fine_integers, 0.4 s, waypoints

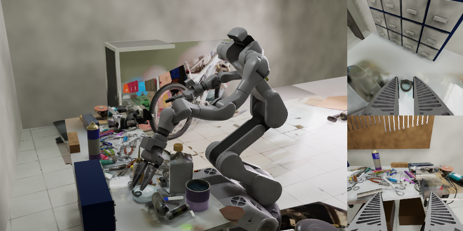R 335 -265 180, 92 -2 -38, -2 -100 0, 119. L 740 458 78, 56 35 -75, 54 -84 2, 37. Camera 1030 1679 855, -33 -88 -34, -94 35 0
33484,-26516,17951,26056,-287,17395,11854,73960,45819,7800,-26653,-8012,-10091,3690

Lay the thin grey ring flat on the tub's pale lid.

33484,-26517,17950,26056,-287,17395,11854,71418,41848,13623,-25669,-7373,-11221,3619
